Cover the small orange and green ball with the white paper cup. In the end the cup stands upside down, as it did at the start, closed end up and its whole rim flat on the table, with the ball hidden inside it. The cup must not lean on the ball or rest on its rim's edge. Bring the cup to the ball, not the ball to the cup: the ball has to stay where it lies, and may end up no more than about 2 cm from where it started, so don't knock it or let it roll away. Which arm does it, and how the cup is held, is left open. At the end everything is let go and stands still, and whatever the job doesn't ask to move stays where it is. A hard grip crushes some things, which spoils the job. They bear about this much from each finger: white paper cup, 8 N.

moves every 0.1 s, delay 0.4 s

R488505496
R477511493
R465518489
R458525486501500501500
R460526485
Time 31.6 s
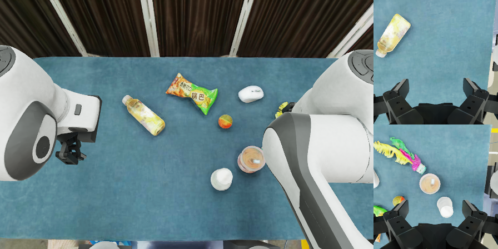C569 R563651291501600498499498400085e559565173 L437651294500600501496501400085e433566175

R463529484
R465531485
R468531486
R469534486
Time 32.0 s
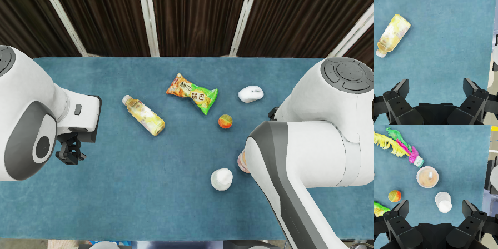C569 R553656288501600497501497400085e559565173 L437651294500600501496501400085e433566175

R470538487
R473538489501501501500
R476542490
R479544492
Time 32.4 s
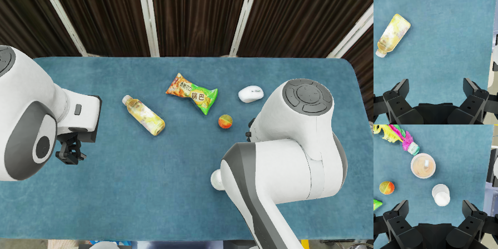C569 R543664285501600498501498400085e560565173 L437651294500600501496501400085e433566175

R482543493
R486534495
R490530496
R492526497500501501500
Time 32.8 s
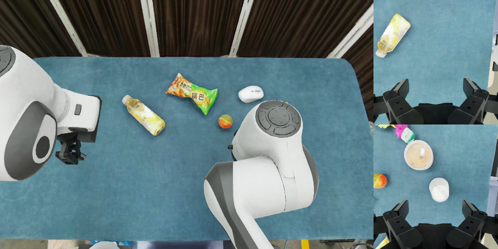C569 R536675282501600499502499400085e560564175 L437651294500600501496501400085e433566175

R493525498
R494523497
R494520496
R494518496
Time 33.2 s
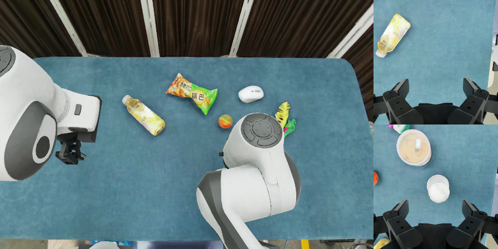C569 R534683281501600499502499400085e559562181 L437651294500600501496501400085e433566175

R494516497
R495516497
R495516497
R495514496
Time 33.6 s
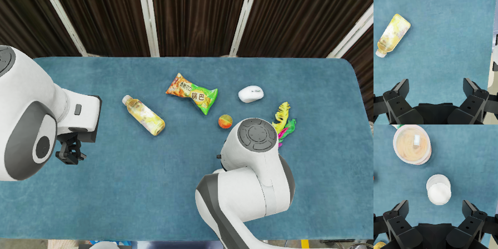C569 R533688281501600499503499400085e558560186 L437651294500600501496501400085e433566175

R495511496
R496508497
R496506497
R496505497
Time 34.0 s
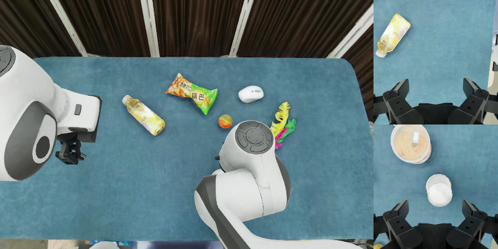C569 R532691281501600499503499400085e558559189 L437651294500600501496501400085e433566175

R497504497
R498503498
R500502499
hold
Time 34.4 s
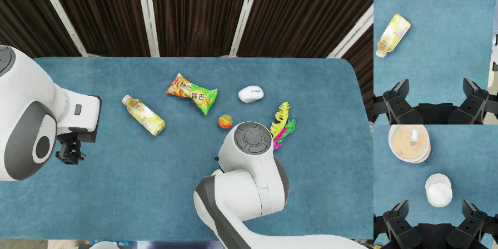C569 R532692281500600499502499400085e557559190 L437651294500600501496501400085e433566175

hold
hold
hold
R502512497
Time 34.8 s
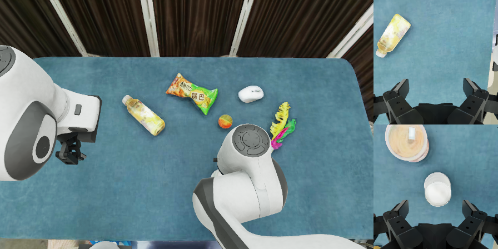C569 R531693280500600499501499400085e557559191 L437651294500600501496501400085e433566175

R503522495
R503523494
R502525495
R500523498
R499521500
R499518501
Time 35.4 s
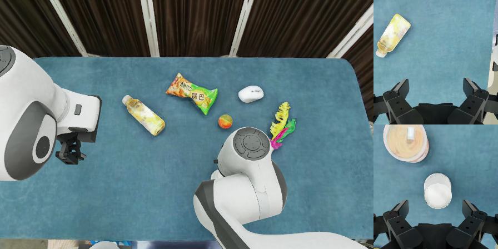C569 R532697279500600500501500400085e557559194 L437651294500600501496501400085e433566175

R500515501
R500513502
R501512502
R502511502
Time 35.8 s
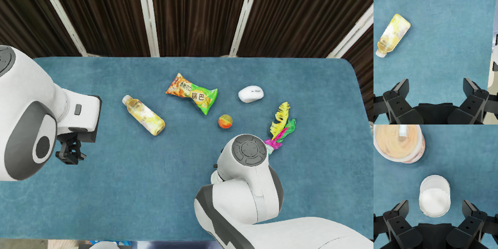C569 R532703278500600500501500400085e555558201 L437651294500600501496501400085e433566175

R502511503
R503508503
R503505503500500500474
R503503503500500500474
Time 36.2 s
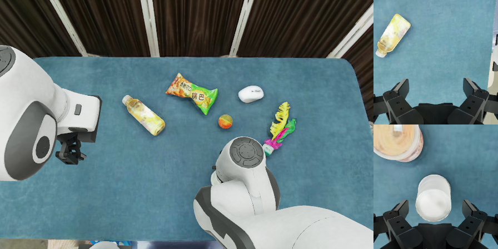C569 R531707278499600499501499400085e554557207 L437651294500600501496501400085e433566175

R503501503500499500478
R503500503500499499488
R503500503
R503500503
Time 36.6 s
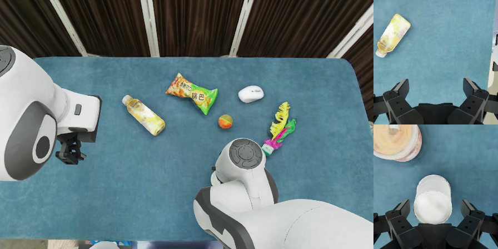C569 R531709278499600499501499400071e554558210 L437651294500600501496501400085e433566175

R502500503
R501500502
hold
hold
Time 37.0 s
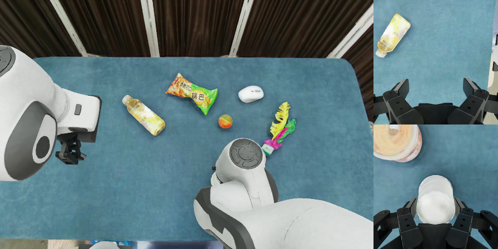C569 R532709278499600499501499400059e554558210 L437651294500600501496501400085e433566175

hold
hold
hold
hold
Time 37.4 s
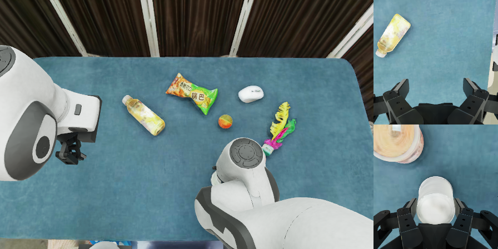C569 R532709279500600500502500400059e554558210 L437651294500600501496501400085e433566175

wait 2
R500503500
R500506500
R500509500
R499508500
R499506501
R499504501
R499503501
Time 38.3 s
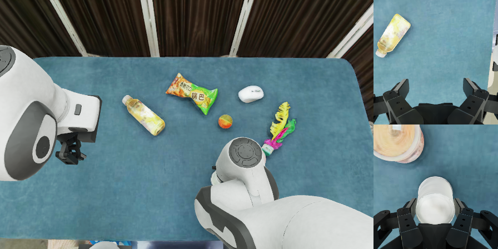C569 R532710279500600499502499400059e553558212 L437651294500600501496501400085e433566175

R499503501
R499503501
R499503500
R499503500
R499503500
R500502500
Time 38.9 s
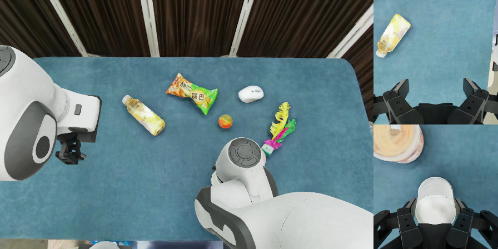C569 R532710279500600499502499400059e553558213 L437651294500600501496501400085e433566175

R500502500
R500502500
R500502500
R500502500
R500502500
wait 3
R500489500
R500476501
R501457507
R502440511
R502447509
R502460503
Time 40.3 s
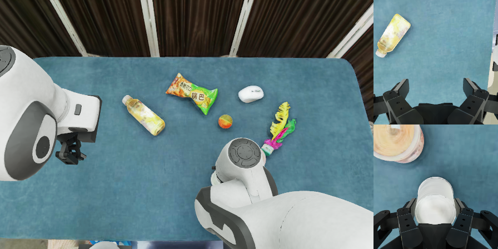C569 R532710279500600499502499400059e553558211 L437651294500600501496501400085e433566175

R502477495
R502488491
R501493490498498502500
R501494490498498502500
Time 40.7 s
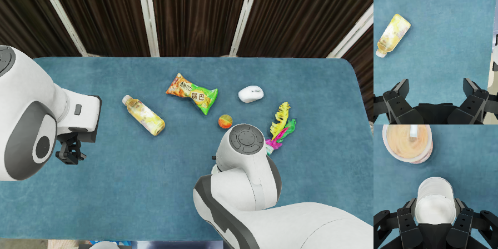C569 R532698284501600500500500400059e555558202 L437651294500600501496501400085e433566175

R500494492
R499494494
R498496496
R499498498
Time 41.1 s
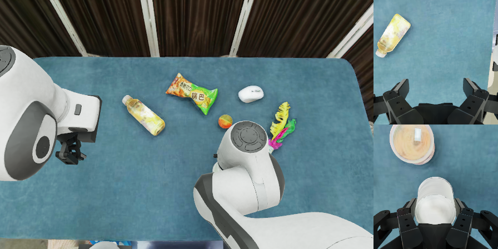C569 R533697283501600499501499400059e556558198 L437651294500600501496501400085e433566175

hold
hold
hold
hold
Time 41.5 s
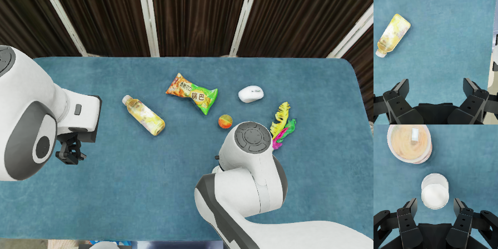C569 R532695282500600499502499400059e557558195 L437651294500600501496501400085e433566175

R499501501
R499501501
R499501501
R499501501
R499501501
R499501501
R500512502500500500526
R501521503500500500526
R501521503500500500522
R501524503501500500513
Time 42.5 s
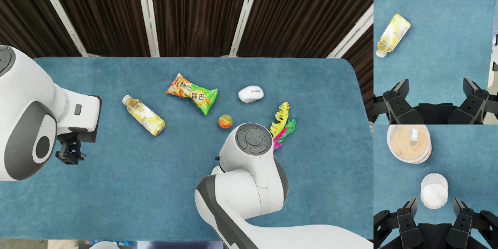C569 R533695282500600499502499400059e557558195 L437651294500600501496501400085e433566175

R502523504
R502521504
R502518503
R502515503
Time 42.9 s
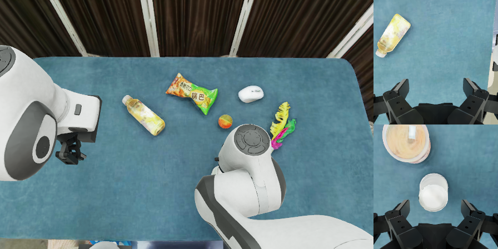C569 R532699281499600498502498400084e556558200 L437651294500600501496501400085e433566175

R503513504
R503512504
R503512504
R502511504
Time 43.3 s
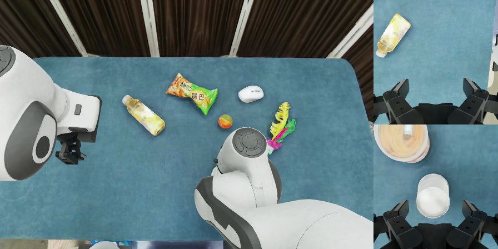C569 R532705281499600498502498400084e555557207 L437651294500600501496501400085e433566175

R502508503502499499474
R502505504502499498474
R502503504502499498478
R502501505502499499488
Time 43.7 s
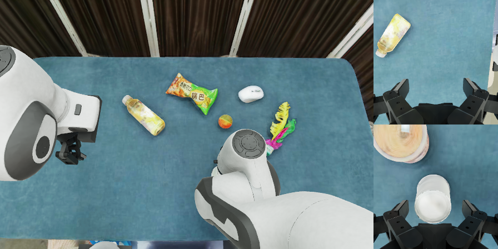C569 R532707281498600498501498400084e554558211 L437651294500600501496501400085e433566175

R501501505
R501501504
R501501502
hold
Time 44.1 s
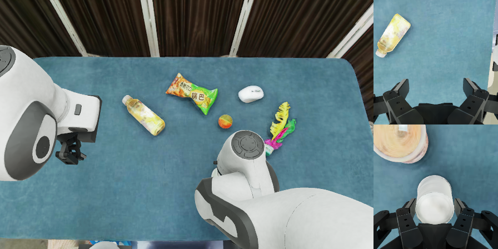C569 R533709281499600498502498400058e554558213 L437651294500600501496501400085e433566175

hold
hold
hold
hold
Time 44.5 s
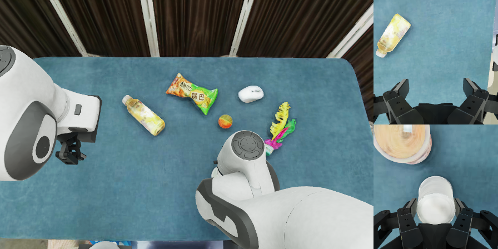C569 R533709282499600499503499400058e554558214 L437651294500600501496501400085e433566175

hold
hold
hold
hold
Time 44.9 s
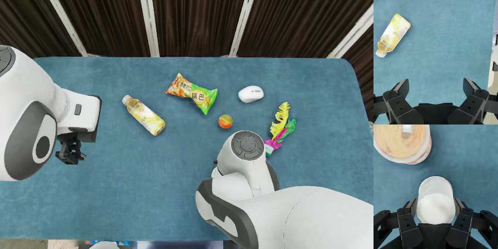C569 R533709282499600499502499400058e554558214 L437651294500600501496501400085e433566175

R500502500
R500505500
R500508500
R500508500
R500506499
R500504500
R500503500
R500503500
R500503500
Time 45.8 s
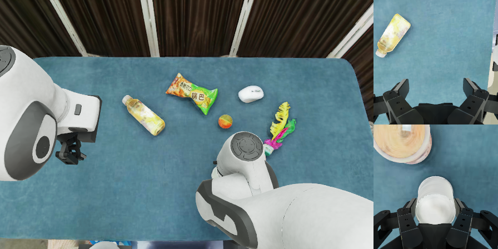C569 R533710282499600499502499400058e553558216 L437651294500600501496501400085e433566175

R500503500
R500503500
R500502500
R500502500
R500502500
R500502500
R500502500
R500503500
R500504500
R500504500
R500504500
R500503500
R500503500
R500503500
R500503500
R500503500
R500503500
R500503500
R500503500
R500503500
R500503500
R500503500
R500489500
R500474501
R501454509
R502435516
R504429531
R506432542
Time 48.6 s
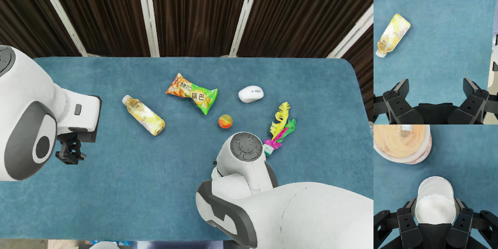C569 R533710283500600499502499400058e554558214 L437651294500600501496501400085e433566175

R508450545501497501500
R509469545499497500500
R508484540498496500500
R504493529496496501500
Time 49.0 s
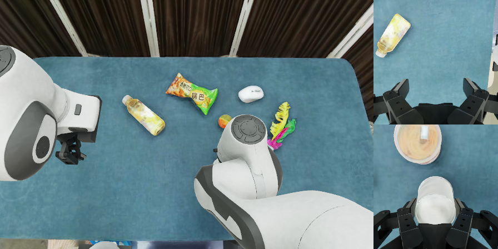C569 R533695291500600500500500400058e555557206 L437651294500600501496501400085e433566175

R502500525496496501500
R502502521496497501500
R502502519497497501500
R502501518498497501500
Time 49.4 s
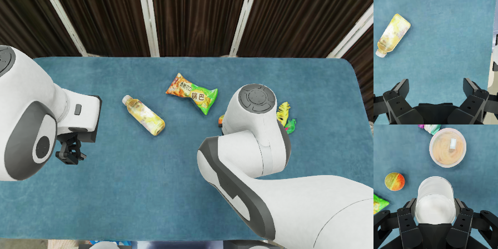C569 R535687305500600503501503400058e555558208 L437651294500600501496501400085e433566175

R502499515498497500500
R501498513499496500500
R501497512499497500500
R501497511499497501500
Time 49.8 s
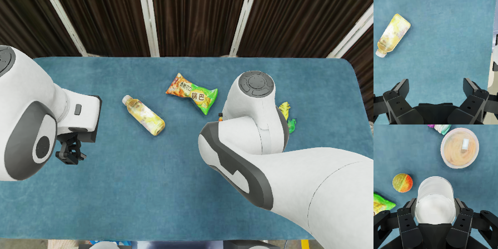C569 R536690311500600500501500400058e555558216 L437651294500600501496501400085e433566175

R501496511
R502496510
R501495507500497500500
R501494505500497500500
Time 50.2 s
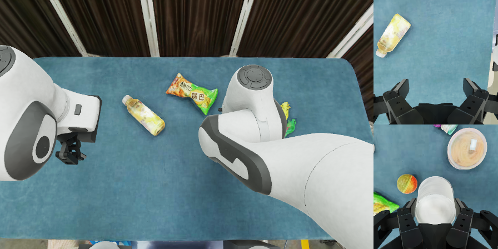C569 R536691314500600499501499400058e555559221 L437651294500600501496501400085e433566175

R501493503500497500500
R501493502
R501493501
R501493501
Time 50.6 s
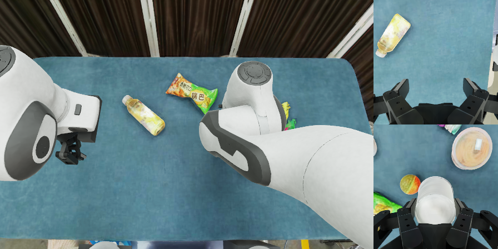C569 R536692316500600499501499400058e556559224 L437651294500600501496501400085e433566175

R501493500
R500494499
R499495497
R499496496
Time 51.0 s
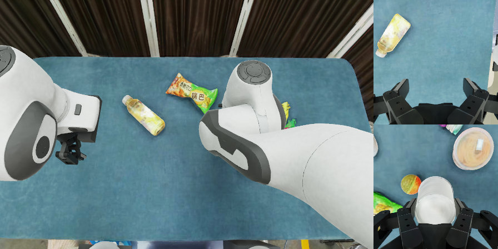C569 R536692317500600499502499400058e556559224 L437651294500600501496501400085e433566175

R498496496
R499497497
R499498498
R500499498
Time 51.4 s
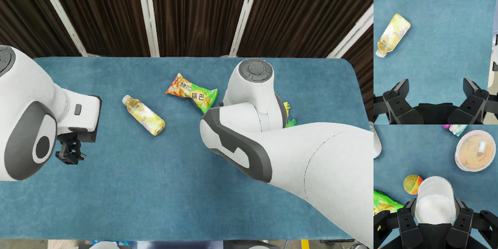C569 R536691317500600499504499400058e556559224 L437651294500600501496501400085e433566175

hold
hold
R500501498
R499501498
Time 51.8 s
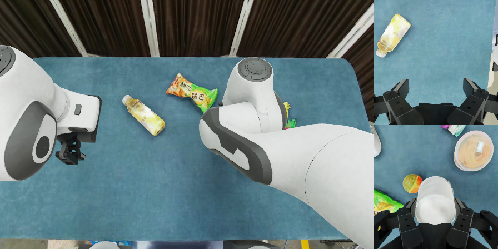C569 R536690317500600499504499400058e556559223 L437651294500600501496501400085e433566175

R499501499
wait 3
R501501515
R503503530
R504503532
R505508542
R507514547
R507515542
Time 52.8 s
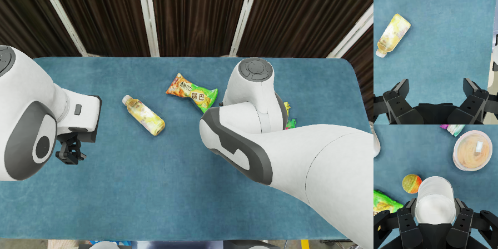C569 R536689318500600499503500400058e556559224 L437651294500600501496501400085e433566175

R507525532
R506533521
R505539514
R504539512
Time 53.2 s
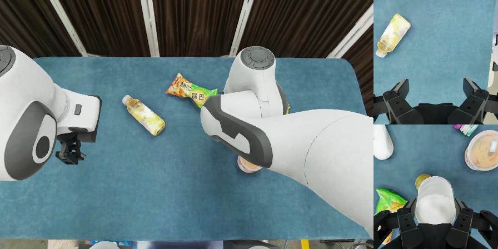C569 R537689327498600501502501400058e556561230 L437651294500600501496501400085e433566175

R503536513
R503527513
R503523513
R503522510
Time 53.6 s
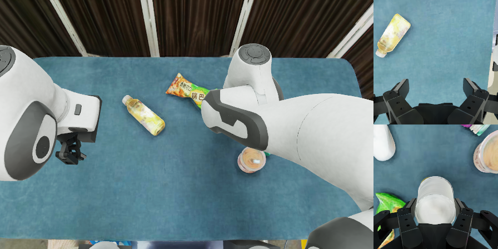C569 R537697329499600498503498400058e556563238 L437651294500600501496501400085e433566175

R502523508
R502524507
R501524506
R501522508
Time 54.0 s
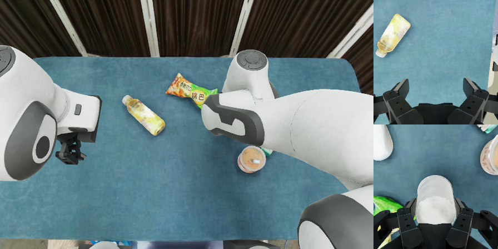C569 R538702331499600499504499400058e557565243 L437651294500600501496501400085e433566175

R501520509
R501516510
R501512510
R501510510
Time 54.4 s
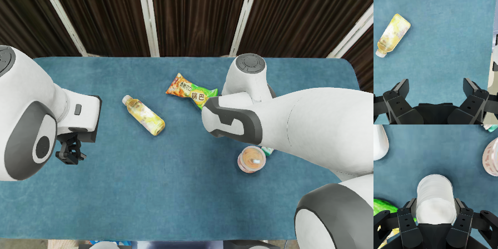C569 R538706330499600498505498400058e557566245 L437651294500600501496501400085e433566175

R501508511
R501508511
R501508511
R500508509
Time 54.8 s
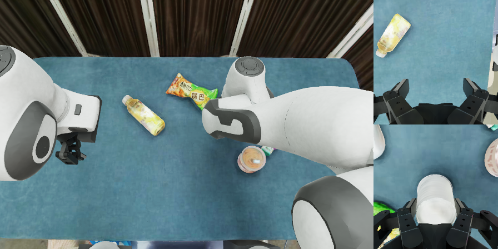C569 R538708330499600497505497400058e557567247 L437651294500600501496501400085e433566175

R500506506
R500504504
R499502501
hold
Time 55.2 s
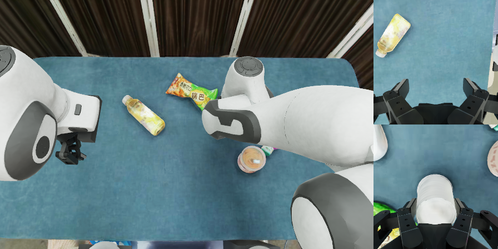C569 R538709332500600499504499400058e557568248 L437651294500600501496501400085e433566175

hold
hold
R499500499500500500527
R499499499500500500527
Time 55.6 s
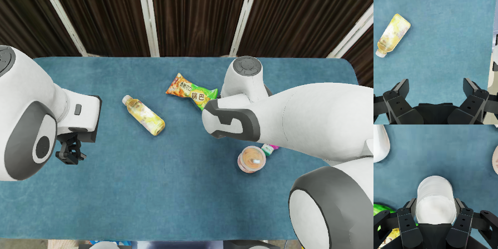C569 R538710333500600499504499400058e557569249 L437651294500600501496501400085e433566175

R499496499500500500523
R500492499500500500513
R500479500
R500466499
R501446498
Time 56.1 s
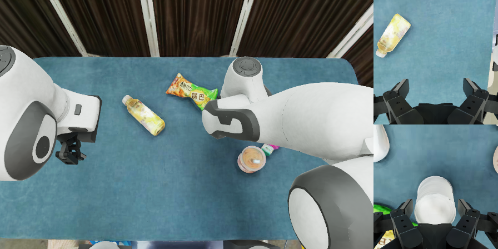C569 R538711333500600499503499400081e557569250 L437651294500600501496501400085e433566175

R502430494
R502440492
R502457490
R502476488
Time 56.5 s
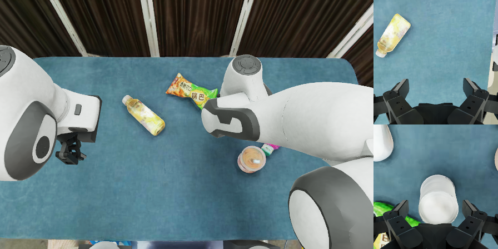C569 R538707334500600500504500400085e557568247 L437651294500600501496501400085e433566175

R502490487497499502500
R502495489498498502500
R502497492
R501497496
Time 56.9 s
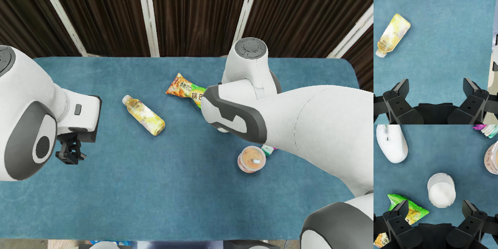C569 R538693335501600501502501400085e557564239 L437651294500600501496501400085e433566175

R499497498
R499497500
R499498501
hold
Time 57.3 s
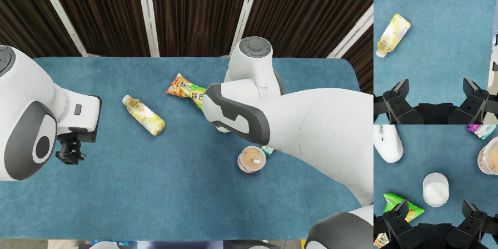C569 R538693332500600499504499400085e557563237 L437651294500600501496501400085e433566175

hold
hold
hold
hold
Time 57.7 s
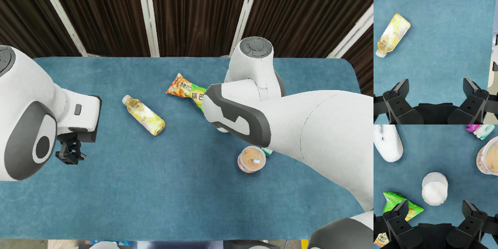C569 R538692332499600500504500400085e557563236 L437651294500600501496501400085e433566175

hold
hold
hold
hold
